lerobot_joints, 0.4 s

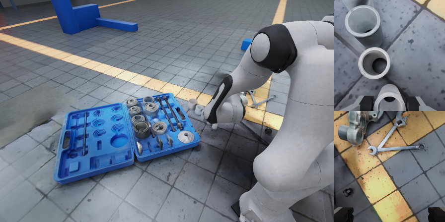R joints -1 -39 0 -158 1 119 45, 329 -306 312, -1 1 -100, -1 -100 -1, 78. L joints -17 21 -1 -149 8 182 38, 442 150 54, 19 -7 -98, -33 -95 0, 33. Camera -43 746 759, 66 -36 -66, -48 -88 0
{"right_j1.pos": -0.6, "right_j2.pos": -38.7, "right_j3.pos": 0.2, "right_j4.pos": -158.0, "right_j5.pos": 0.8, "right_j6.pos": 119.1, "right_j7.pos": 44.5, "right_grip.pos": 100, "left_j1.pos": -16.8, "left_j2.pos": 21.3, "left_j3.pos": -0.7, "left_j4.pos": -148.6, "left_j5.pos": 8.1, "left_j6.pos": 181.6, "left_j7.pos": 38.3, "left_grip.pos": 43}

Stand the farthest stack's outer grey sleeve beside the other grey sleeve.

{"right_j1.pos": -0.6, "right_j2.pos": -38.7, "right_j3.pos": 0.2, "right_j4.pos": -158.0, "right_j5.pos": 0.8, "right_j6.pos": 119.1, "right_j7.pos": 44.5, "right_grip.pos": 100, "left_j1.pos": -16.0, "left_j2.pos": 20.0, "left_j3.pos": -1.3, "left_j4.pos": -148.9, "left_j5.pos": 8.2, "left_j6.pos": 180.6, "left_j7.pos": 38.5, "left_grip.pos": 57}
